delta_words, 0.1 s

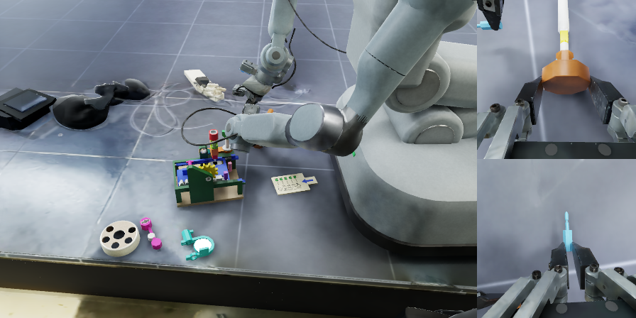R 8 837 1171, -37 93 1, 22 7 97, 9. L 70 845 1073, 19 69 70, 96 1 -26, 48. Camera 873, 0 65 76, 100 0 0

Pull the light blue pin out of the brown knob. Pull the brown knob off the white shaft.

R left 2 down 7 away 4 tipaway 1 tipright 1 close 9 L tipaway 0 close 45
